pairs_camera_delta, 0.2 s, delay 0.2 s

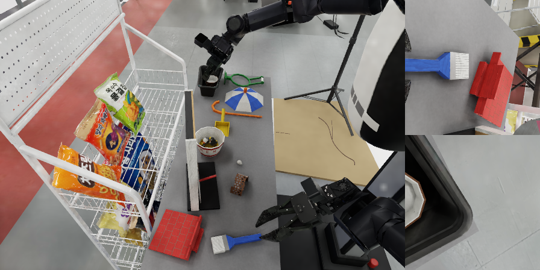R 40 -303 1302, -17 29 94, 60 -73 33, 78. L 169 276 732, -80 52 32, -18 -70 69, 35. Camera 763, -1 -70 -71

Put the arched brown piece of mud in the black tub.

R: position x=+3 y=-11 z=-65 rotation rx=-1.6 ry=-4.4 rz=-4.0 grip=-1 | L: position x=+0 y=+0 z=+0 rotation rx=+0.0 ry=+0.1 rz=+0.0 grip=-1
